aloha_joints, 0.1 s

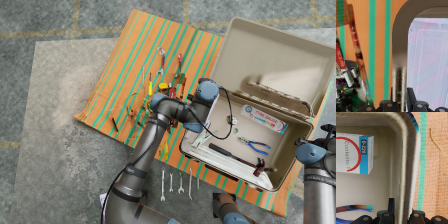R joints -117 -98 -105 -69 91 -5, 400 -626 179, 0 1 -100, -38 -93 -1, 16. L joints -111 -122 -72 -73 91 1, 624 -106 184, 8 -3 -100, -38 -93 0, 16. Camera 461 -1 981, 13 8 -99, 1 -100 -8
[-1.945, -2.123, -1.264, -1.266, 1.582, 0.012, 0.18, -2.040, -1.705, -1.831, -1.204, 1.596, -0.087, 0.18]

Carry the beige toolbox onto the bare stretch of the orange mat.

[-1.949, -2.135, -1.272, -1.250, 1.586, 0.006, 0.00, -2.051, -1.719, -1.838, -1.178, 1.592, -0.094, 0.00]
